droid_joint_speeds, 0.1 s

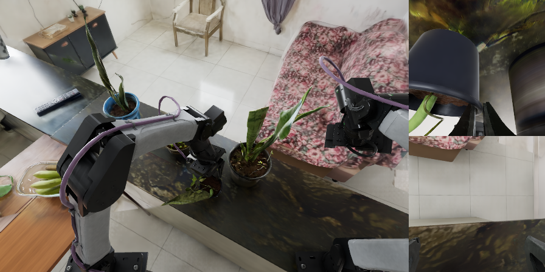R joints 0 81 67 -61 32 17, 288 -398 201, 23 -53 -82, -42 -81 41, 89. L joints -41 115 84 -55 26 -91, 245 -2 86, -24 -37 -90, 76 -65 6, 6. Camera -42 41 692, 59 0 -80, -1 -100 0

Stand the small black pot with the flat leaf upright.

[0.00, 0.00, 0.00, 0.00, 0.00, 0.00, 0.00, 0.03, 0.15, -0.04, 0.09, 0.06, 0.02, 1.00]
